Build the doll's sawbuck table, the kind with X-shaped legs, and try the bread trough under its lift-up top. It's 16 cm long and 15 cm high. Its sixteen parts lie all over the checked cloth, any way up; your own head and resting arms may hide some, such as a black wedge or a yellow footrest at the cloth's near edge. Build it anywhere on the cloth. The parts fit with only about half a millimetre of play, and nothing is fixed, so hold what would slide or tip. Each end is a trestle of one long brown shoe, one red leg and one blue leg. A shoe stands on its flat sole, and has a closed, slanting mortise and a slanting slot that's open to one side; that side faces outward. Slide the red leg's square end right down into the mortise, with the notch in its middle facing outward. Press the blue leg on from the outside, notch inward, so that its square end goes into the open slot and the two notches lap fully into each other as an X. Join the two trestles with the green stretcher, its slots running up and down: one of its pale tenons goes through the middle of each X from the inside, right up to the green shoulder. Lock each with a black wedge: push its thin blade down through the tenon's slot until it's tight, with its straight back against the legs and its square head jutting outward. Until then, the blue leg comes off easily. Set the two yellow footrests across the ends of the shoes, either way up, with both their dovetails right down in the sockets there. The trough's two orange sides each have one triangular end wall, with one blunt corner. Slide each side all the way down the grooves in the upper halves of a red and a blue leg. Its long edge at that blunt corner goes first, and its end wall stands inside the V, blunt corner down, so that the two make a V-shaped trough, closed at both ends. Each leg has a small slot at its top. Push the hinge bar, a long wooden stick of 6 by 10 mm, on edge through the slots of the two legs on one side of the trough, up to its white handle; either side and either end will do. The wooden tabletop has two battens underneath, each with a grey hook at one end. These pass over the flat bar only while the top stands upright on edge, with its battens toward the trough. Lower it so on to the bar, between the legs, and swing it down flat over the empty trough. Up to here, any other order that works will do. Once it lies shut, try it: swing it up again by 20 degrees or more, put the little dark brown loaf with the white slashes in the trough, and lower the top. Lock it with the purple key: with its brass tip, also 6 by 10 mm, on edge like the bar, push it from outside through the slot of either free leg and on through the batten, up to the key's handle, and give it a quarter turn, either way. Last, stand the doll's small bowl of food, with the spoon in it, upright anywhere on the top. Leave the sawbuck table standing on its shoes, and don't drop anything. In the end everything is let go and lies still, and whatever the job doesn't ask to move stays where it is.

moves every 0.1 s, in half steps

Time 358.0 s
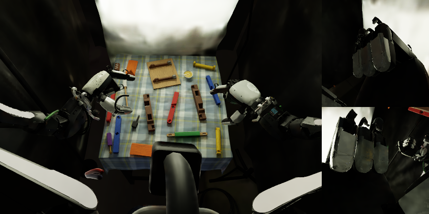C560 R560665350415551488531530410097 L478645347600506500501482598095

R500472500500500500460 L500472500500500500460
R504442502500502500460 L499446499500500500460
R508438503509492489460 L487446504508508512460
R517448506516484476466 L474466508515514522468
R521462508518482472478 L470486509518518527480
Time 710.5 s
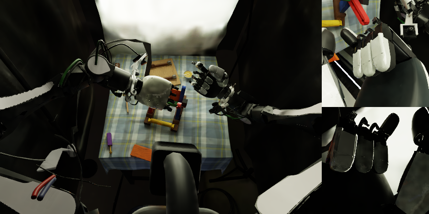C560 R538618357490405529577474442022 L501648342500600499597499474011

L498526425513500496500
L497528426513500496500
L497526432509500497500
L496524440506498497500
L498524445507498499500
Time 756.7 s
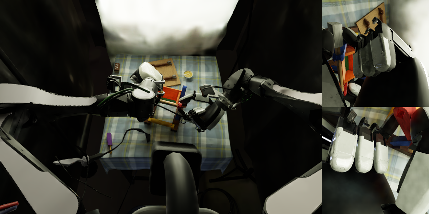C560 R523658345424540551523442578019 L486654352498600499527501596014

L504500502
L506500500
L506500500
L506500500
L504500502
L504500502
L504500502
L506500500
L506500500
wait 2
L507500499
L510498499500502500490
L511500498
L513500496
L511500498
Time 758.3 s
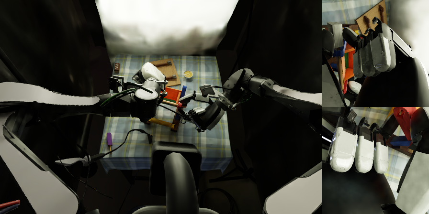C560 R523658345424540551523442578019 L488654352498600499527502596014

L511500498
L511500498
L510500496
L509500497
L507500499
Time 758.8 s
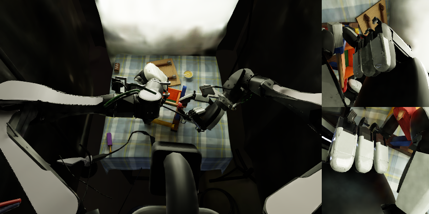C560 R523658345424540551523442578019 L489653351498600499527502596014

L506502500
L506502500
L507502499
L507502499
L506500500
L506500500
L507502499
L506500500
L506500500
L507502499
L506502500
L503500500499502499522
L503500500500500500522
L503500500501500499516
L497502500500500500511
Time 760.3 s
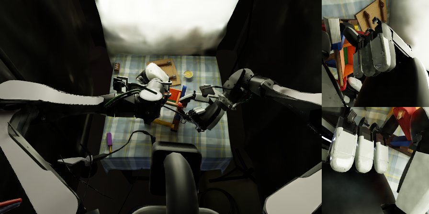C560 R523658345424540551523442578019 L491653351499600499528501596024

L493500501500498503508
L493500501500498503506
L493500501501498501505
L493502501500498500505
L492478500499498501505
L492454500499498501505
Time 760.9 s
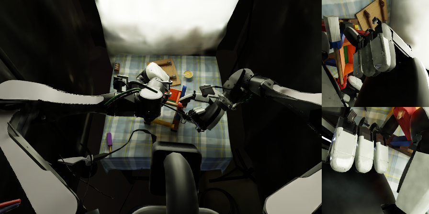C560 R523658345424540551523442578019 L491651351499600498529502596026

L498460532502494496505
L501480559502488490505
L498494565500486492505
L498498568499486490505
L503502574499486487505
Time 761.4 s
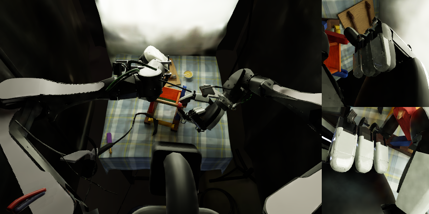C560 R523658345424540551523442578019 L492646364506600499521499598026

L503504577500484486505
L502502578500482486505
L502502578499482484500
L502502578499482484500
L500506576499482484500
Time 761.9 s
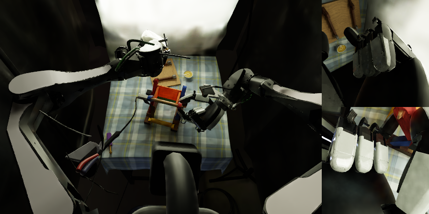C560 R523658345424540551523442578019 L494647383521598501508497600027

L502508578499482484500
L502510575499482484500
L502520572499482484500
L501528571499482484500
L502532569499482484500
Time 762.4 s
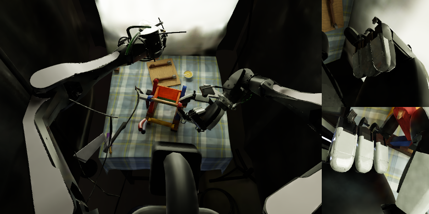C560 R523658345424540551523442578019 L496650401535593505493497600027

L500546558499482487500
L500560547499484487500
L499566537499486487500
L495564527499488490500
L492556518499490496500
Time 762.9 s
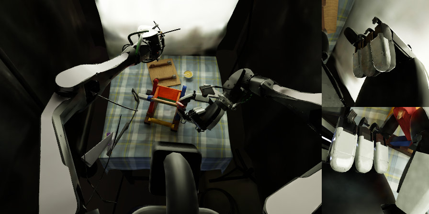C560 R523658345424540551523442578019 L497663410546588509481499598027

L493548512500492497500
L494538508500494497500
L494530505499496499500
L493522504
L493518504500496500500
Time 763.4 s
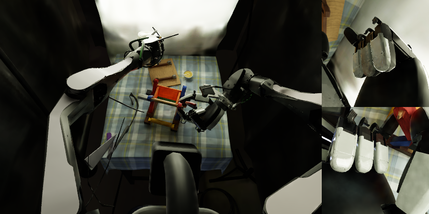C560 R523658345424540551523442578019 L498670412548587511478500598027

L496518504
L496518504500496500500
L496518501
L494518503
L494516503
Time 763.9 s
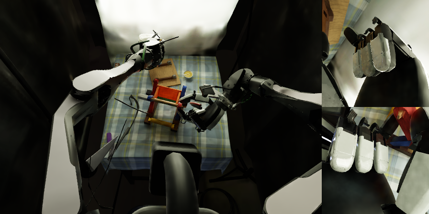C560 R523658345424540551523442578019 L499674413550586512477500597027

L493510501
L493506501
L492502500
L492502500
L490502501
L490502501
L492502500
L492502500
L492502500
L492504500
L490502501
L490502501
L492502500
L496516501499498501496
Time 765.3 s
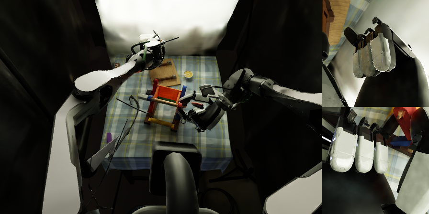C560 R523658345424540551523442578019 L499674413550586512477500597027

L501526501
L503528500
L503524500
L501520501
L499518501500496500500
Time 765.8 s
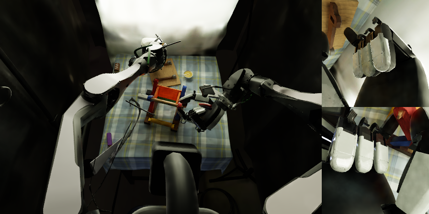C560 R523658345424540551523442578019 L501679414550586512476501597027

L497516500
L497516500
L499516501
L496512501
L493510498
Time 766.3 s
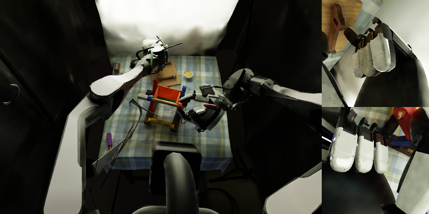C560 R523658345424540551523442578019 L502681414550586513476500597027

L492508497
L492508497
L492508497
L492508497
L492508497
L492508497
L493508496
L493508498
L493508498
L494508497
L494508497
L496506496
L494506497
L494506497
L494506497
L494506497
L492506497
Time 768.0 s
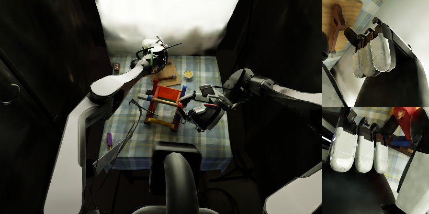C560 R523658345424540551523442578019 L502681415550586513476500597027

L493510498499498501474
L493512498499498501474
L496510496499500501486
L497506497
L496506498
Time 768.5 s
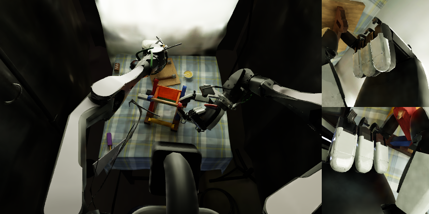C560 R523658345424540551523442578019 L502682414550586513475500597005

L493506498
L496506496
L496506496
L493506498
L493506498
L493506498
L494506497
L494506497
L494506497
L493506498
L493506498
L493506498
L494486500
L494466500
L497454500
L496448507
L494462508
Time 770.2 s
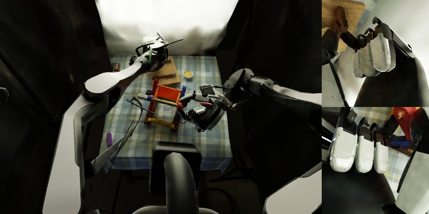C560 R523658345424540551523442578019 L502677414549587511476501597005

L494480505
L496492504
L496492504
L498492504
L498492504
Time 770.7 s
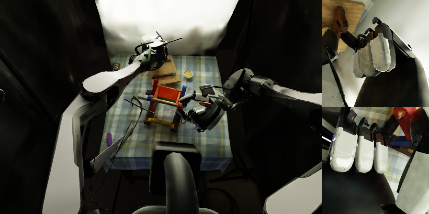C560 R523658345424540551523442578019 L501676413549587511476501597005

L498492504
L498490504
L497490506
L498490504
L497490506
L497490506
L497490506
R500500500500500500522 L498468504
R500500500500500500522 L498446504501498499498
R500500500500500500516 L500426503495496494498
R500500500500500500510 L497420500489494491498
R500500500500500500507 L499424499488492487498
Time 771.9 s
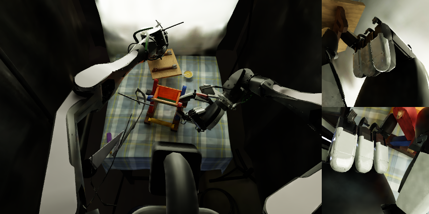C560 R523658345424540551523442578030 L502663413551586507475507597005

R500500500500500500506 L503426492485492487498
R500500500500500500505 L510428482482492487498
R500500500500500500505 L515428481481492485498
R516494488499500499505 L519438468479494487498
R532486476499502499505 L527446456478492485498
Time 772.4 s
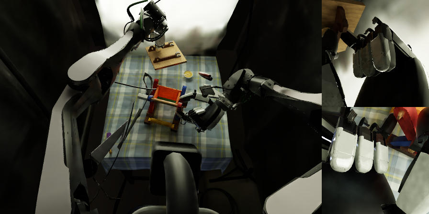C560 R523657344424540552523442578031 L503648407559581496471526592005

R539482469 L528454451479494487498
R542474474506500495500 L531460446481496488498
R539470480513496493500 L533464442481496488498
R534464484516494496500 L530468442481494488498
R522468491519492496500 L527468441481496488498
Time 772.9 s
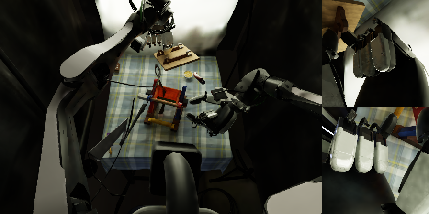C560 R531652339425540552518436574032 L512640393567572485471545585005

R513476493524486494500 L527468439482496490498
R506480497523486495500 L524470450486496491498
R503478500526486495500 L517472462490500495498
R503478500529482492500 L511472471492498497498
R503476500533480491500 L508478485
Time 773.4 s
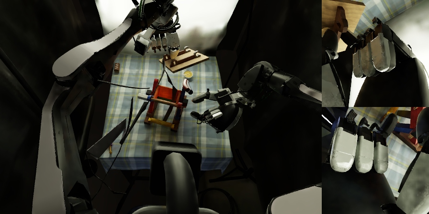C560 R534649339420534550503420560032 L516634383571567480471555578005

R499474501534480493500 L503488494
R497474500533480491500 L500496500
R499476499533480491500
R496476498533478491500
R496478498533480491500
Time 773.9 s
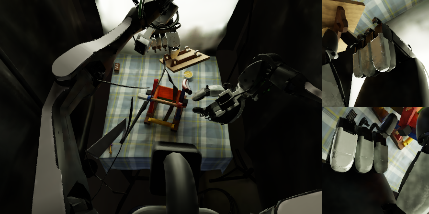C560 R534645339415529545486407533032 L517633382572567479471555578005

R496480498533480491500
R497480497533480488500
R499482499533480488500
R494480497533480488500
R494482497532480487500
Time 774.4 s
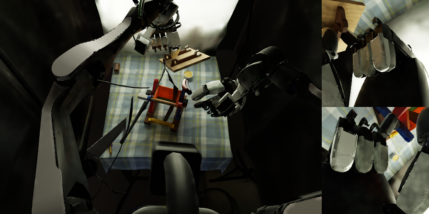C560 R534641340412527538472404502032 L517633382572567480471555578005

R494482497532480487500
R496484496533480485500
R496486496533482485500
R496486496530482485500
R496486496532480484500
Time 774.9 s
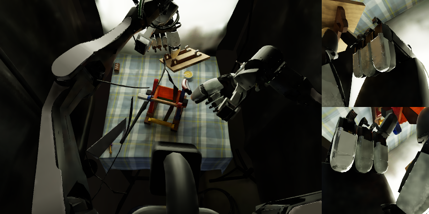C560 R534638341410529532461413471032 L517633382572567480471555578005

R496486496532482484500
R496488496532482484500
R496488496530482483500
R496490496532482481500
R495490494530482480500
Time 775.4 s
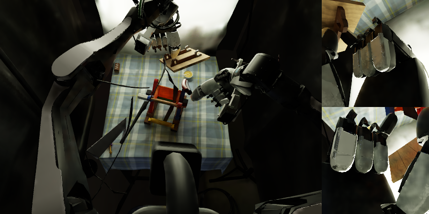C560 R534636341411535528455431443032 L517633382572567480471555578005

R495490494529482481500
R495490494530482480500
R493490496530480480500
R493492493529480478500
R495494494529482478500
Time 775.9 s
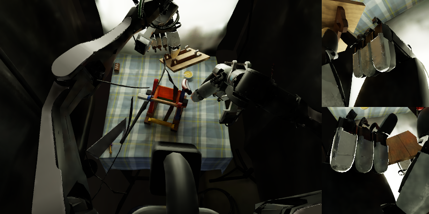C560 R534633342414544527454458422032 L517633382572567480471555578005

R496494496528484477500
R496494496528484477500
R495494494528482477500
R495494494526482475500
R496494496526484475500
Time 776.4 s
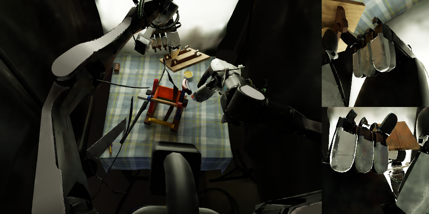C560 R534630343420553529460489409032 L517633382572567480471555578005

R494494497528484477500
R495496494526484475500
R496496496525484474500
R494494497526484475500
R494494497526486475500
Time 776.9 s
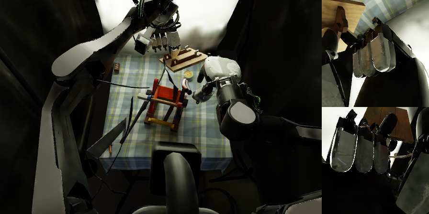C560 R533627345428560535472521406032 L517633382572567480471555578005

R496496496525486474500
R494496497525486474500
R496496498525486474500
R497496500525488474500
R497494500525488474500
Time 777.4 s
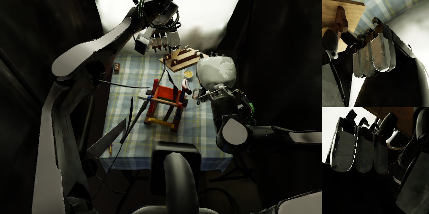C560 R533623346438565544489548413032 L517633382572567480471555578005

R496494501525488474500
R498494504526488475500
R501496507528490474500
R503496509526492473500
R501496510526494475500
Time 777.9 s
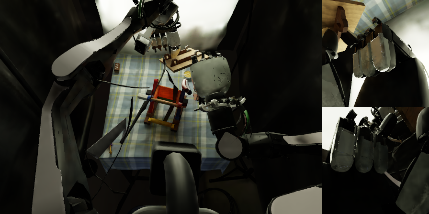C560 R532618348447564556509570429032 L517633382572567480471555578005

R500492511528494477500
R500492511529494475500
R500492514529494475500
R499494517526496478500
R501500513516498485500
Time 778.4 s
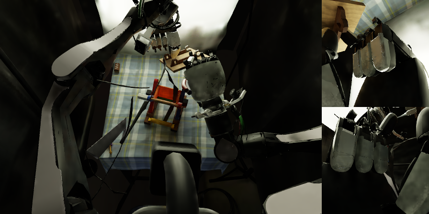C560 R531614350455557569526582449032 L517633382572567480471555578005

R500508511507500493500
R497508511
R494508514503500497500
R494508514
R494508514503500497500
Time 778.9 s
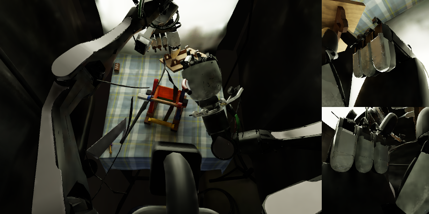C560 R530616353456556571529583452032 L517633382572567480471555578005

R494506511
R497504506
hold
hold
hold
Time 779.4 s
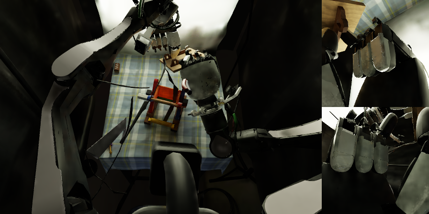C560 R529616354456556571529583453032 L517633382572567480471555578005

R501500501501500499487
R500500500501500499487
R500500500500500500492
hold
hold
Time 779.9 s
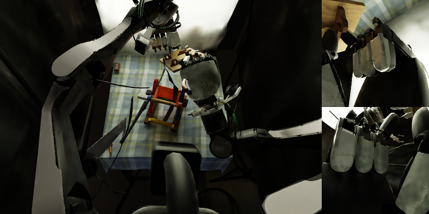C560 R529616354457555571529583453024 L517633382572567480471555578005

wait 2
R493508510
R488516517
R484516518
R487516515
R487512512
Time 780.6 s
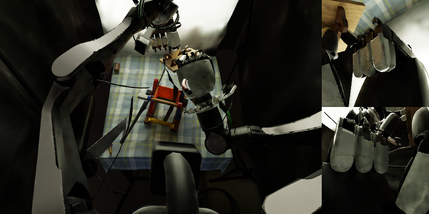C560 R527619357457555571530583453024 L517633382572567480471555578005

R488512511
R490510510
R490510510
R491510511
R493508507
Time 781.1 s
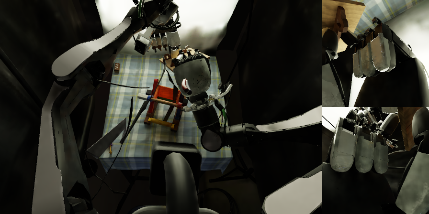C560 R525621360457555571530583453024 L517633382572567480471555578005

R497504503
hold
hold
hold
R500502500499500499478
R500502500499500499478
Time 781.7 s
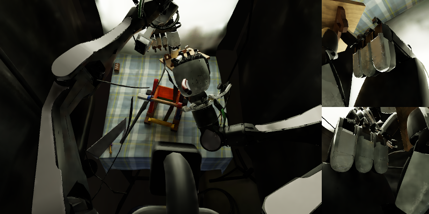C560 R525621360457556571530583453010 L517633382572567480471555578005

R499500499500500500489
hold
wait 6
L500500500500500500522
L500500500501500499522
L500500500500500500516
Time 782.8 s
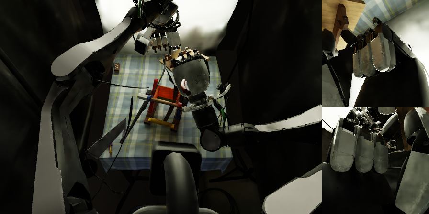C560 R525622360457557570530582452007 L517633382572566480471555578013

L499502499500502500510
L500502500500500500508
L500502500500500500506
L499502499500500500505
L499502499500500500505
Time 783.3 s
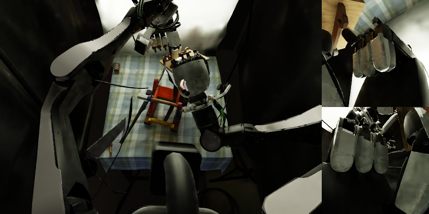C560 R525622360457557570530582452007 L517633382572566480471555578017

L497502500499500501505
L499502501499500501505
L501502499500502500505
L501502499501502501505
L486490505500500500505
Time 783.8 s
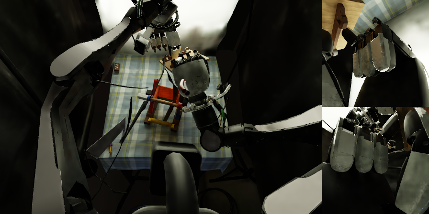C560 R525622360457557570530582452007 L516633382572566479472555578017

L470476509499500501505
L464470512500498500505
L463474513
L477488508
L490498504
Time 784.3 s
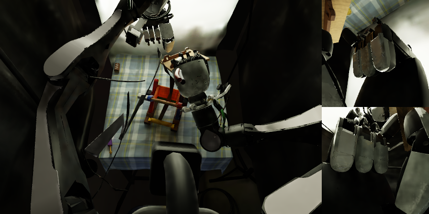C560 R525622360457557570530582452007 L511627384572566480472555579017

L497502500
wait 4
R502476496500500503497
R500452489498500504497
R499462479491496517497
R499482473485494531497
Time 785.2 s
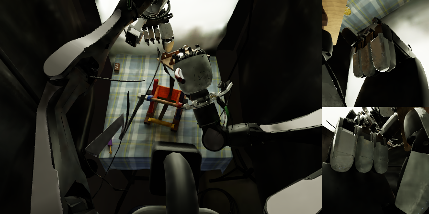C560 R524617357451555567524583449007 L510627384572566480472555579017

R504500475481496532497
R505506476482496531497
R505504479482496531497
R505508482481496529497
R505508482479496530497
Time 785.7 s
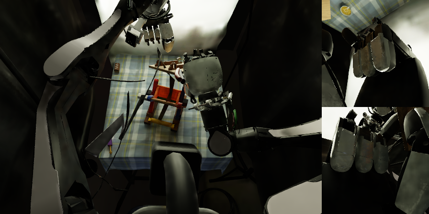C560 R524619353435551556506577437007 L510627384572566480472555579017

R505506482482496531497
R506508483481496529497
R508512485479496528497
R508512485479496528497
R506510483481496529497
